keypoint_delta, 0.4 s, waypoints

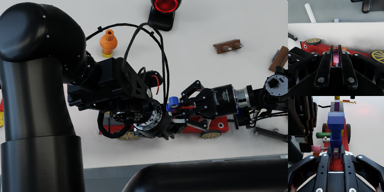R 205 783 330, -86 50 -7, -9 -1 100, 21. L 193 784 266, 50 86 3, -86 51 -5, 12. Camera 883, 15 89 42, 99 -16 0

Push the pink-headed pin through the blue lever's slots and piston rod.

R500500500498500520502500479 L498500511511494501490507500
